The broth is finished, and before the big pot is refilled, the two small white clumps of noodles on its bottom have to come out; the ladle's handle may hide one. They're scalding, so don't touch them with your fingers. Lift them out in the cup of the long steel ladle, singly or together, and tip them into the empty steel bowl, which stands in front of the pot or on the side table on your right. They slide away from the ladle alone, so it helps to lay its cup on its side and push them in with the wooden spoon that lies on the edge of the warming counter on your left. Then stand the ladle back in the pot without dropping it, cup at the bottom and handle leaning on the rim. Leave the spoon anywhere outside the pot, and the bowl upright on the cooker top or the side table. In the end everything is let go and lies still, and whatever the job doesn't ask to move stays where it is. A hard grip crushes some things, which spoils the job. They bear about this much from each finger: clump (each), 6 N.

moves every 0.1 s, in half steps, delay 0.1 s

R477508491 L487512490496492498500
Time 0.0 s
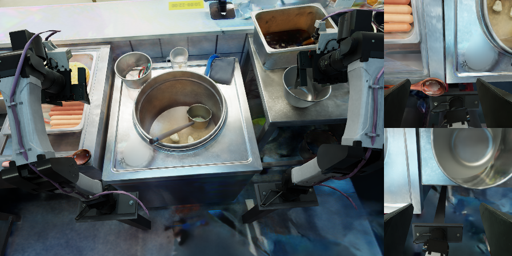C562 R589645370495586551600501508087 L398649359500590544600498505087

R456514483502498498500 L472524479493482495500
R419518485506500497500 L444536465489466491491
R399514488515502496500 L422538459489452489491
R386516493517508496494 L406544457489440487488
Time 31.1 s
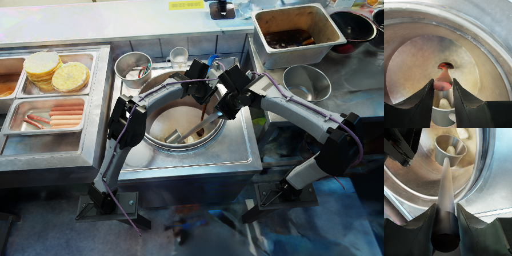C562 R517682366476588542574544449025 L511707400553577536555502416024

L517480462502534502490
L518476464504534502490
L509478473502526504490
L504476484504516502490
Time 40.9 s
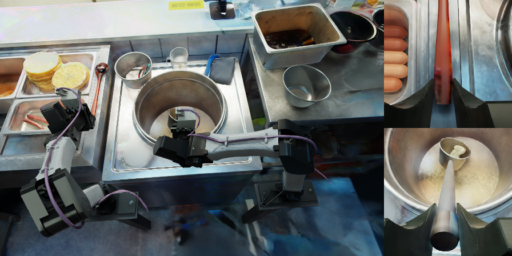C562 R481690349487547587599509510025 L390693371500554584600493505024

R514592500519500456490 L486492502501496508490
R528592503519500460490 L488492503501496508490
R532594504520502462490 L490492503501498506490
R530584503520502468490 L492494503501498506522
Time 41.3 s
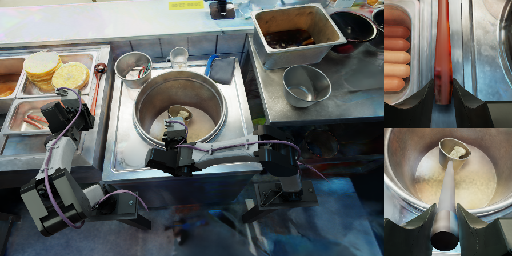C562 R477695347489541591599501511025 L390693372498554584600495506024

R526574503517502472490 L492494501501498506522
R528566505513502471490 L498512496496500504519
R532564506509502471490 L505528489492500501500
R534564504507502471490 L500474486502500504500
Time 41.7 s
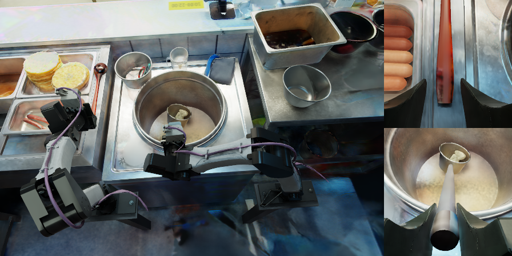C562 R475697347490535593599501511025 L389693371497554584600496507045

R534566504505502470490 L494420483509500507500
R534566502506500468490 L479394494509500507500
R534566502505500470490 L464382514509500507500
R534562504503500470490 L459402521
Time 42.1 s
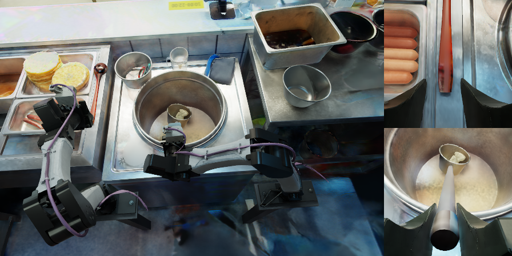C562 R476698347490533594599500510025 L388682369495553584600497508045

R528550505501500476490 L459418523
R518530504498500484490 L470440517
R508522499495498491490 L483456506500506500500
R502516496492498497490 L496480502498506498500
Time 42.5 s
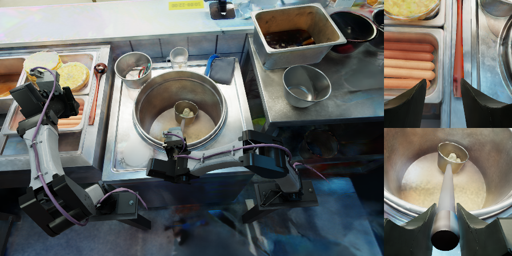C562 R479702348495530595599491509025 L382668372493553585600498509045

R500516496492498497490 L498492504498506498500
R500516496492498497490 L498502504
R499516494494498497490 L498504502
R497514494494498499490 L498502502
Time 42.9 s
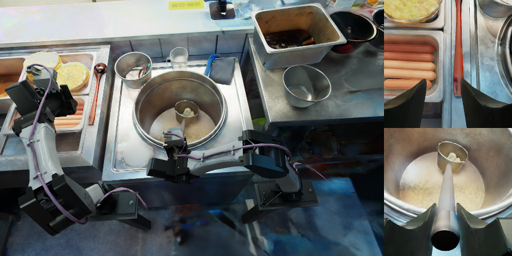C562 R480703349495530595599489508025 L381666372494553585600498508045

R497512494494498499490 L498502502
R495510493494498501490
R495510493
R495508493
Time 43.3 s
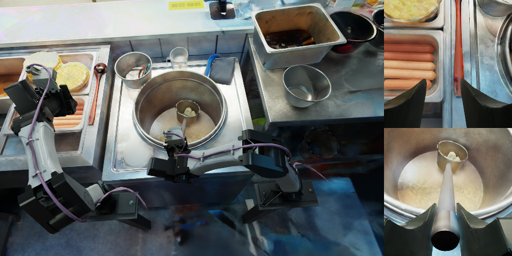C562 R480703349496531595599489508025 L381667372496554584600498507045

R495508493
R495508493
R495508493
R495506493
R495506493
R493506493
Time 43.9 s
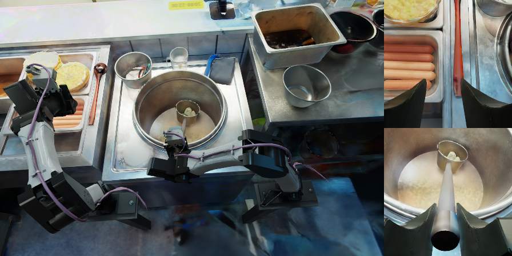C562 R480703349496531595599489508025 L381667372496553584600497506045

R493506493
R493506493
R493506493496498500515
R493506493496496500515
R493506493498496502513
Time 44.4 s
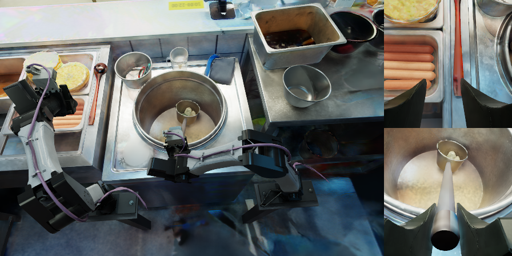C562 R480705348496533594599487509032 L381667372496553584600497506045

R496482504505502507500
R503472512511504505500
R503472512511504505500
R495454511511504509500
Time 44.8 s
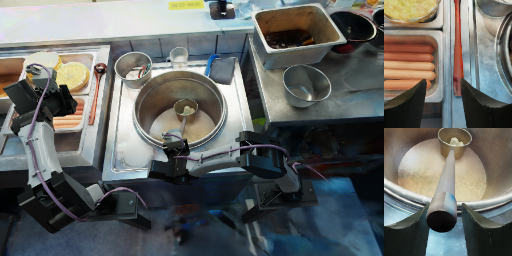C562 R479708346493537593598487512038 L381667372496553584600497506045

R489438509509504511500
R479402504508504519506
R468362498507504527506
R465344488506502531507 L502502498
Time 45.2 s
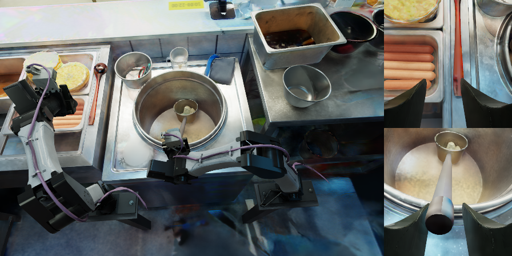C562 R480704347495535593598485511042 L381667372496553584600497506045

R470344478504502533500 L504502498
R477362469503502527507 L534510488502502502500
R480376465503502525505 L561518477502504502500
R490396465502502520506 L598524473504508504500
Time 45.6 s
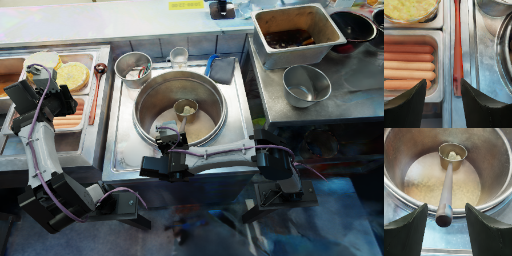C562 R477686343494534594599487511050 L383667371497553585600498505045

R502414468502502516500 L615524479506508505500
R528440471495494506500 L621528484504508504500
R547456473490488497500 L616534485502504502500
R572458466480476484500 L609536484502500502500
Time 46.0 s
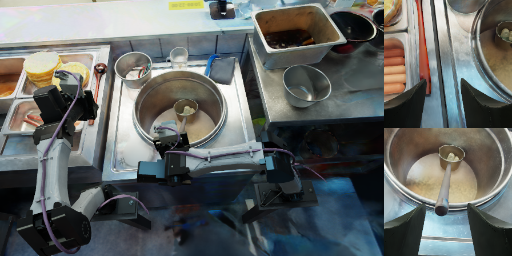C562 R480678338493535593598486513054 L404668369505549587600502493045

R579456457472464477500 L601536483502498502500
R578462451467454472500 L595536483502496504505
R577472446465448470500 L590536484501494506505
R575484444463442468500 L592546484501494508505
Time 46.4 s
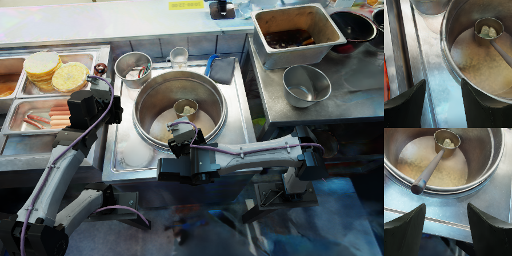C562 R493672332484548586592477530054 L426671368514547587598504482048

R573490442463440470500 L594556487499494510500
R573492442461438473500 L599560483498494514500
R575492442461438475500 L605554480504496515500
R579496443458436477500 L613536479513496512500
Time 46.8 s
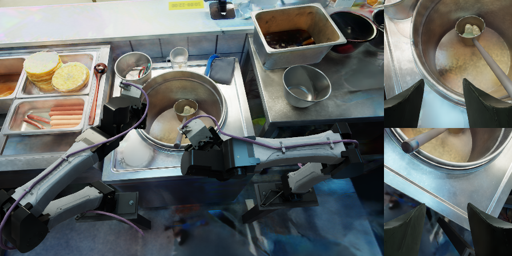C562 R505670325470566569576473559054 L448676366519547586596509474051

R579498443456436479500 L619528478517496512500
R581502443456438481500 L612536469518494514500
R582502439454436483500 L611534464523496513500
R572508438454440483500 L569546462522496515505
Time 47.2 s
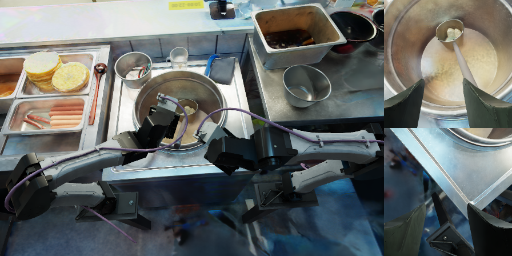C562 R519669318463581544553480582054 L473683361523542588593518467051

R563512439454442483500 L531564459518494518505
R545516445459452485500 L504564462516494518500
R532514453467460490500 L496568463514496520500
R516506464476472497500 L497542473513496514500
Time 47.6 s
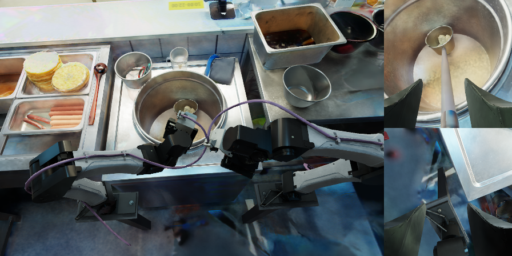C562 R529672311465592518530493595054 L484690355525534591591523466055

R509500475484482500500 L496522481513496510500
R506496483490490503500 L489512489509496507500
R505494489492496503500 L481516490505496509500
R505494491494498503500 L479520492503496510500
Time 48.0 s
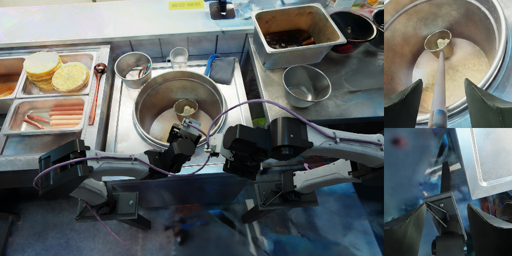C562 R530672308466593510522498597054 L487691353525529592591525468055

R505494493494498503500 L481520490503496508500
R505494494 L481520490503496508500
R502496496 L481522490501498508500
L485518492501498508500
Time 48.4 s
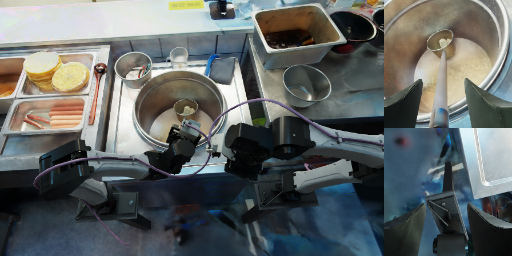C562 R531672308465593507521500598054 L486692353523529593591527469055

L493508495
L498502498
hold
hold
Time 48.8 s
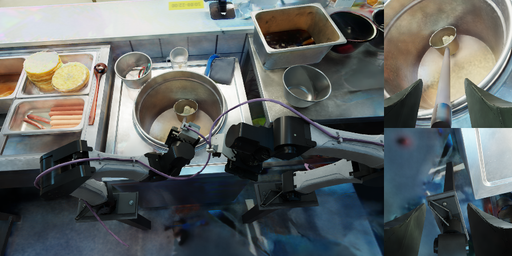C562 R531672307465593507521501598054 L484693352522529593591530470055

hold
L495498506499494494500
L491494511500490486500
L482500518501482476500
L473508521500474468500
L469532521497476473500
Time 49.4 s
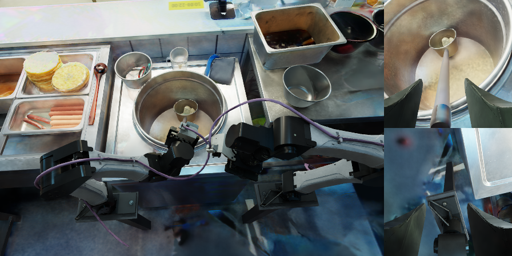C562 R531672307465593507521501598054 L484693353520527594593524473055

L470550515498480480500
L479552506498488486500
L482546500499492492500
L489536495499494492500
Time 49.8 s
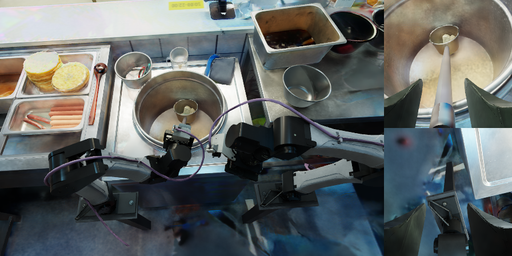C562 R531672307465593507521501598054 L480701354515525596597515480055

L491534491499496494500
L495524491499496494500
L503512492501498492500
L504502496501498492500
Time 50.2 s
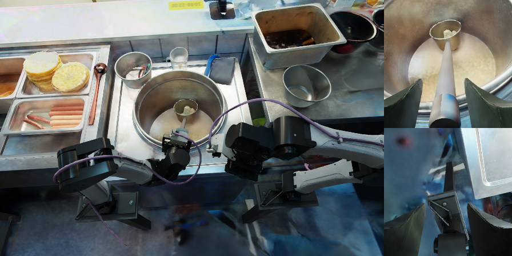C562 R531672307465593507521501598054 L479706353514525596597514482055

hold
L500502500498498496485
L502500500498500496485
L502500500500500496490
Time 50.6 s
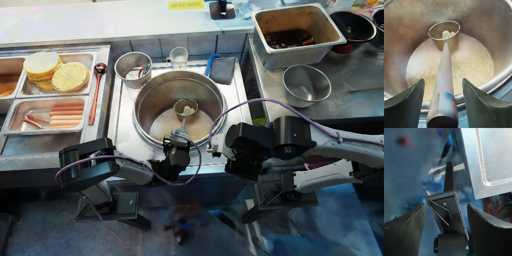C562 R531672307465593507521501598054 L479706353514524596598512483046

hold
hold
hold
hold
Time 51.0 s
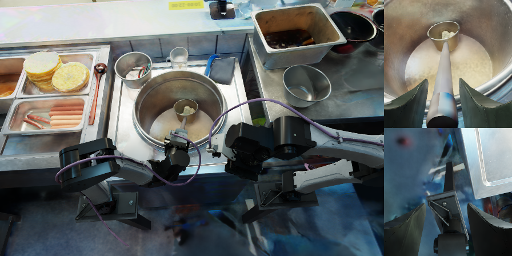C562 R531672307465593507521501598054 L479706353514524596598511483041

hold
L500500500500500500460
L500502500500500500460
L500500500498500500477
L504500498498502500477
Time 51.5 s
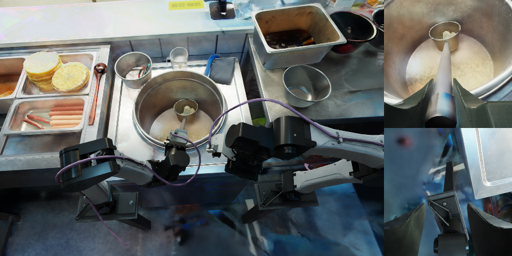C562 R531672307465593507521501598054 L479706353513524596598512484024

L504500498498502500477
L504500498
L504500498
L504500498
L504500498
hold
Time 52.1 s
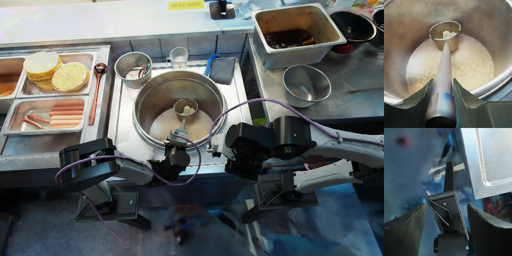C562 R531672307465593507521501598054 L479706353513524596598512484024

hold
L511442507500500486490
L518388514499500474490
L480392516494500469490
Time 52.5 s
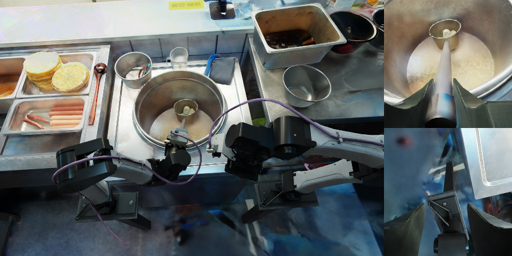C562 R531672307465593507521501598054 L478705352514528595598513482024

L446408518490500465490
L424416528490496461490
L416426531490496463490
L431412556492498463490
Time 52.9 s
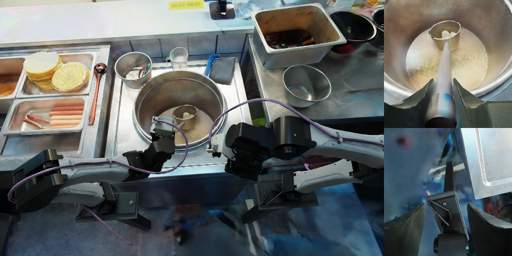C562 R531672307465593507521501598054 L468695353519537591598500480024

L445398576496500463490
L455406589494502469490
L461416594491506473490
L462426598489508477490
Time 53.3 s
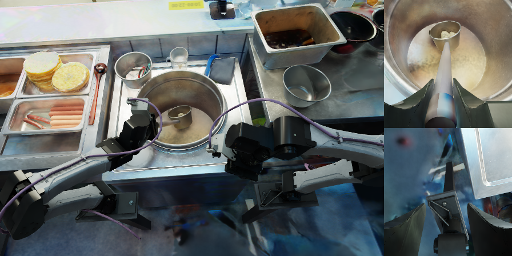C562 R531672307465593507521501598054 L455689363519546586598484487024

L464434603486510478490
L466438607486512480490
L466442607486512480490
L465446609486510482490
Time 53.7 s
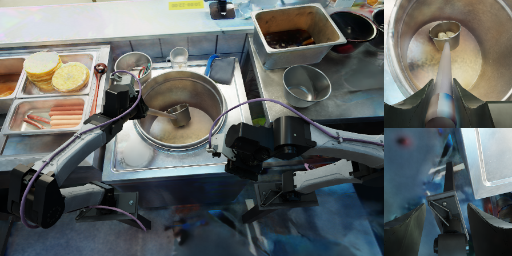C562 R531672307465593507521501598054 L445683379522557579596472494024

L467450609486510482490
L472456607486508484490
L474460606486508484490
L477466594488508484490
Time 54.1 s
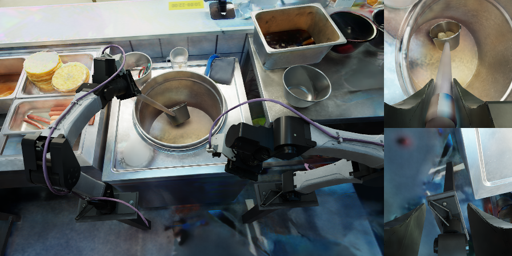C562 R531672307465593507521501598054 L437680395526568569593464501024

L478472584489506487490
L488452555497506490490
L496434532505506493490
L498414498513508489490
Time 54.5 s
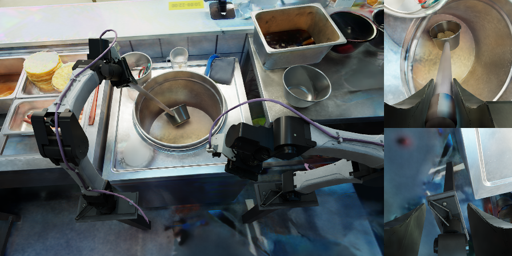C562 R531672307465593507521501598054 L433679404528576559591460508024

L498396484524506487490
L495384475528504481490
L492372461531504477490
L494358451533504472490
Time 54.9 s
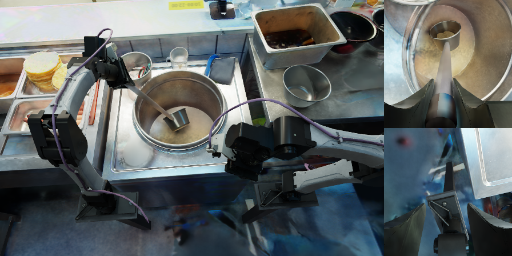C562 R531672307465593507521501598054 L431676399530577556591459509024

L496356445532506467490
L501360442532506465490
L505362440532506463490
L509364439533506461490
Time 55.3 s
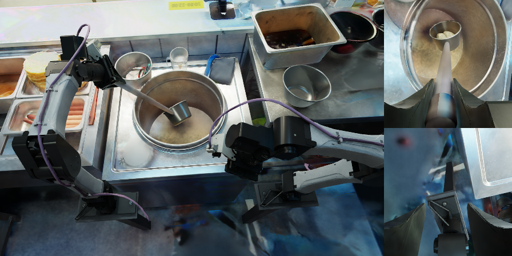C562 R531672307465593507521501598054 L427662390535569563586450507024

L511364437531506461490
L514368435531508459490
L517372436531508459490
L523378436529510459490
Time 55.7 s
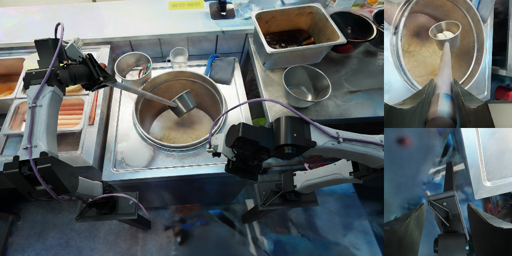C562 R531672307465593507521501598054 L424649382541559569579439505024

L530384435527510459490
L538392436527512459490
L543398439525514459490
L549398441527516459490
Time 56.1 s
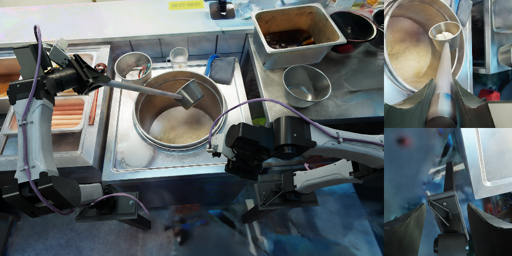C562 R531672307465593507521501598054 L424639374547548574570429501025

L551400443529516459490
L549406445526516463490
L546410447522514464490
L539424456516514468490
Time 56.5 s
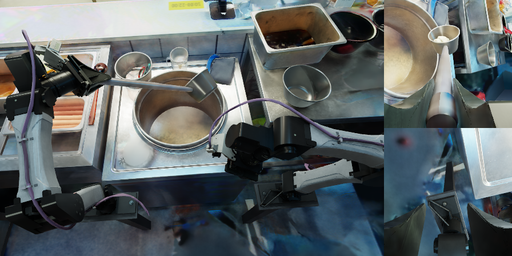C562 R531672307465593507521501598054 L429631369554533578560421492025

L534436466512514469490
L531446475509514473490
L529450479509514475490
L525454479508512481490
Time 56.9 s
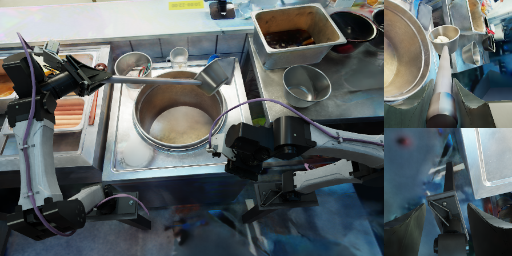C562 R531672307465593507521501598054 L431627368558525577552415489025

L521456476510510485490
L519456474510510487490
L517456476511510489490
L517456476511510491490
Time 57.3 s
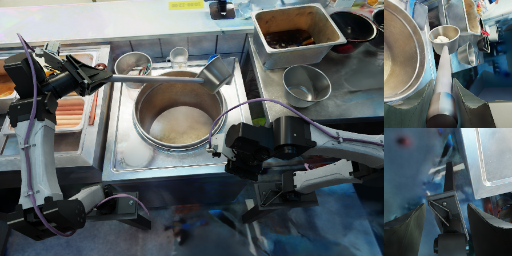C562 R531672307465593507521501598054 L432627368559524577548413489025

L517456474513510491490
L517462476509510493490
L514472482505508494490
L507486493502504496490
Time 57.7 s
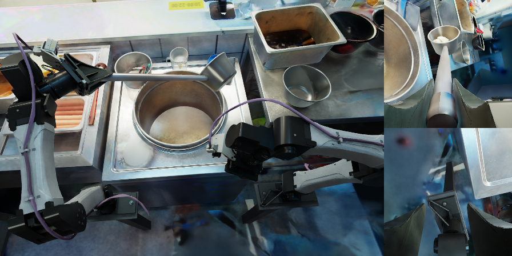C562 R531672307465593507521501598054 L434622365563518576545412484025

L500492502
L495496506
L495498506
L495498506
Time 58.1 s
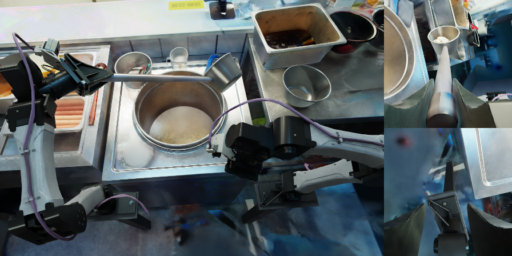C562 R531672307465593507521501598054 L435621364565517574543411483025

L493498505
L495498506
L498498504
hold
hold
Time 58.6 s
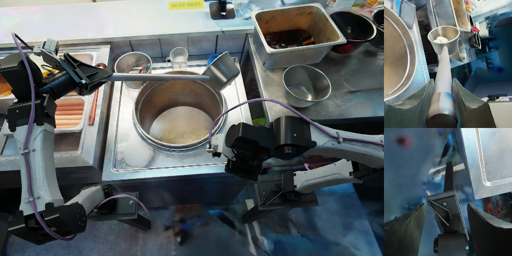C562 R531672307465593507521501598054 L434622365563517575544412484025

hold
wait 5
L513490506500504498490
L525482513500508496490
L538476522497510494490
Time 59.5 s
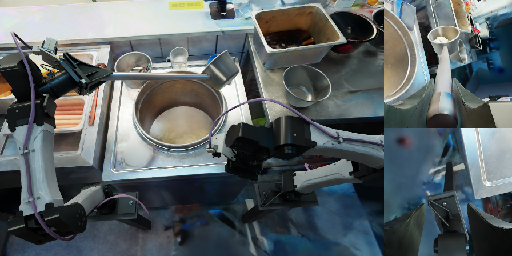C562 R531672307465593507521501598054 L435620365563516576545413481025

L545482531491512489490
L554490536487512486490
L560494537487510486490
L566492536487510486490
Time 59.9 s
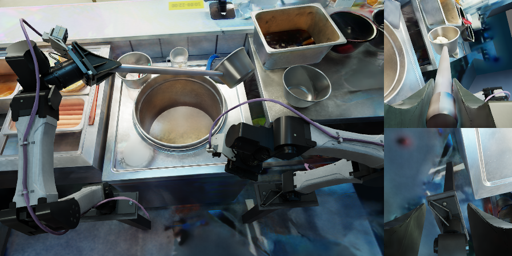C562 R531672307465593507521501598054 L444615367571513569540412475025

L570490536489510487490
L572490539491510487490
L572490539493508487490
L576492541493506487490
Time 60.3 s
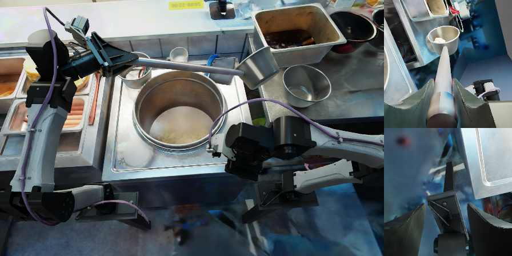C562 R531672307465593507521501598054 L457611370580508560532410469025

L580490543493506487490
L587490546493504489490
L591490549493502491490
L601492550495500493490
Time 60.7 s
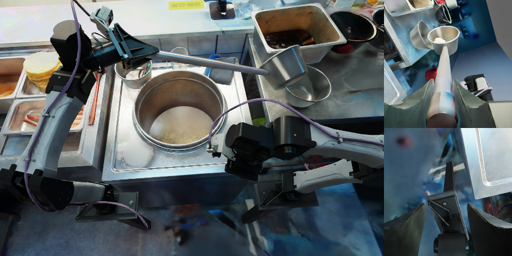C562 R531672307465593507521501598054 L472608373587503550523410464025

L605492550496498496490
L609492551496496498490
L609492551498494498490
L599494546494492499490
